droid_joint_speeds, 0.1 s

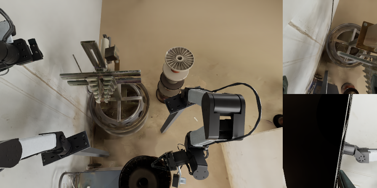R joints 155 119 30 44 69 -54, -218 -39 967, 15 96 -25, -7 27 96, 24. L joints -16 76 98 -84 -7 -13, 269 256 1265, 48 -1 -88, -2 -100 0, 98. Camera -181 10 1721, 36 -15 -92, -38 -93 0

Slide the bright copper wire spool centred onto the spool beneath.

[0.24, 0.00, 0.38, -1.17, 0.30, 0.92, 1.00, 0.00, 0.00, 0.00, 0.00, 0.00, 0.00, 0.00]
